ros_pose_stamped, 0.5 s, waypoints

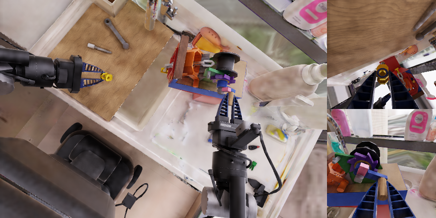R 471 -260 231, 89 40 -22, 40 -91 -3, 17. L 319 127 78, 56 -61 -56, 82 36 44, 24. Camera 249 -71 743, 15 -8 -98, 56 -81 15
right_pose: {position: {x: 0.4708, y: -0.2596, z: 0.2313}, orientation: {x: -0.765, y: -0.153, z: -0.610, w: 0.140}}
right_gripper: {position: 0.0172}
left_pose: {position: {x: 0.3194, y: 0.1265, z: 0.0784}, orientation: {x: 0.562, y: 0.681, z: -0.064, w: 0.466}}
left_gripper: {position: 0.0238}

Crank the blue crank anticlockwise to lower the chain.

right_pose: {position: {x: 0.4708, y: -0.2596, z: 0.2313}, orientation: {x: -0.762, y: -0.150, z: -0.613, w: 0.143}}
right_gripper: {position: 0.0000}
left_pose: {position: {x: 0.3178, y: 0.1126, z: 0.0818}, orientation: {x: 0.493, y: 0.732, z: -0.131, w: 0.452}}
left_gripper: {position: 0.0000}
